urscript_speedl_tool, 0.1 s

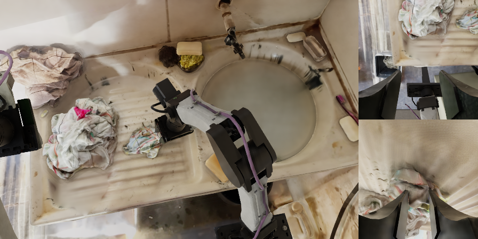R -58 950 352, -17 98 6, 38 12 -91, 28. L -332 630 221, -8 87 48, 98 -1 18, 57. Camera 946, 0 92 40, 100 0 0

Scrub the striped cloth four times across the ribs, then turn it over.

speedl(in_tool([-0.017, 0.074, -0.013, 0.02, 0.01, -0.06]), a=5) # right
rq_move(203) # right
speedl(in_tool([0.000, 0.000, 0.000, 0.00, 0.00, 0.00]), a=5) # left
rq_move(86) # left
